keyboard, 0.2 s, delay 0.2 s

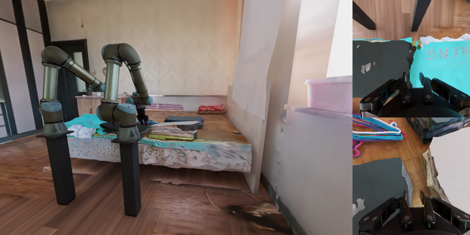R -318 331 1418, 15 97 17, 86 -4 -51, 44. L -715 253 1523, -7 100 1, -98 -8 19, 45. Camera 438, 0 18 98, 100 0 0

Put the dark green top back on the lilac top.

R> f1 L> x1
